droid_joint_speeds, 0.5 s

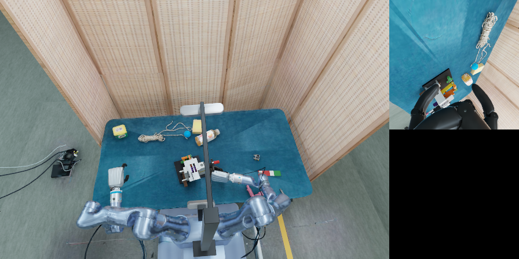R joints 17 -113 67 -47 -35 -70 156, 375 -106 72, 64 12 -76, -21 98 -2, 9, tips -25 101 101, -50 111 130, -52 87 95, -55 85 65, -70 83 53. L joints -15 -72 11 -93 74 107 9, 332 409 206, 53 -50 -69, 82 7 57, 50, tips 24 95 124, 45 131 140, 38 76 82, 48 74 63, 62 70 51. Camera -181 36 1406, 54 -2 -84, -6 -100 -1

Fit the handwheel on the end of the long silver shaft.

[-0.01, 0.01, -0.08, -0.05, 0.07, 0.06, -0.02, 1.00, 0.000, 0.000, 0.000, 0.000, 0.000, 0.000, 0.000, 0.000, 0.000, 0.000, 0.000, 0.000, 0.000, 0.000, 0.000, 0.00, 0.00, 0.00, 0.00, 0.00, 0.00, 0.00, 0.45, 0.000, 0.000, 0.000, 0.000, 0.000, 0.000, 0.000, 0.000, 0.000, 0.000, 0.000, 0.000, 0.000, 0.000, 0.000]
